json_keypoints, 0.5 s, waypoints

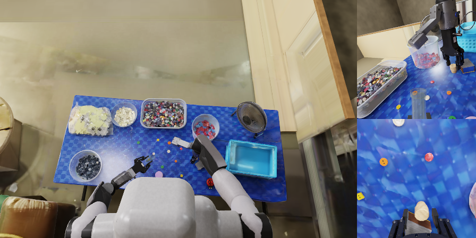R 328 -133 41, -2 1 -100, 86 -50 -2, 42. L 311 125 84, 62 -73 -29, -79 -56 -25, 25. Camera 58 -22 1419, 34 -2 -94, -2 -100 1
{"right": {"points": [330.7, -133.8, 160.5, 301.5, -117.6, 41.2, 355.0, -148.9, 39.9]}, "left": {"points": [237.3, 212.9, 118.6, 293.6, 112.4, 78.2, 328.9, 137.7, 89.3]}}

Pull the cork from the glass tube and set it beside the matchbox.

{"right": {"points": [333.1, -135.7, 185.3, 305.3, -120.3, 65.5, 358.9, -151.4, 65.1]}, "left": {"points": [237.4, 213.0, 118.6, 303.4, 119.5, 81.2, 319.1, 130.7, 86.2]}}
